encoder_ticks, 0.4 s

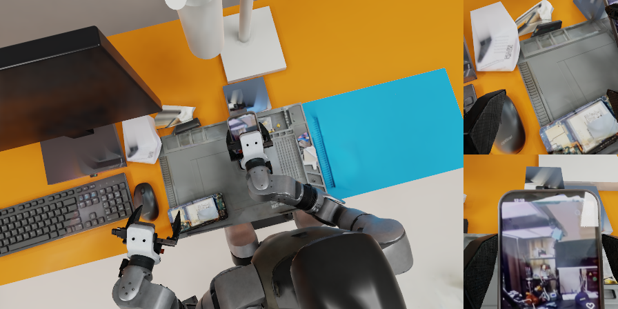R joints -29 7 43 -8 36 37 -71, 315 34 81, 90 -3 -44, -2 -100 2, 80. L joints 22 40 72 -48 -19 70 -81, 165 276 169, 74 -32 -59, -39 -92 0, 82. Camera 183 100 801, 10 -2 -99, -25 -97 0
1713,2128,2537,1956,2456,2470,1244,80,2298,2498,2870,1503,1837,2846,1129,82

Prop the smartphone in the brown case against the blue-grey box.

1694,2133,2514,2023,2449,2435,1289,38,2298,2498,2870,1503,1837,2846,1129,82
